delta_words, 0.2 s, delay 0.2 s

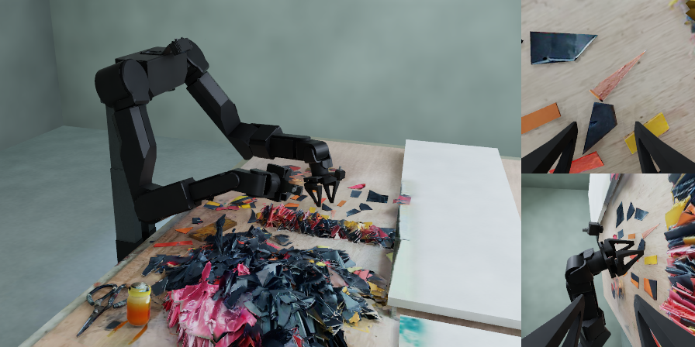R 94 660 1733, 65 26 72, -17 97 -19, 50. L 212 787 1886, 17 95 -25, -78 -3 -63, 56. Camera 812, 0 34 94, 100 0 0

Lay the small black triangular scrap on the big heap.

R right 17 down 4 away 11 tipnear 1 ccw 3 open 1 L left 1 down 11 away 3 tipaway 1 open 1
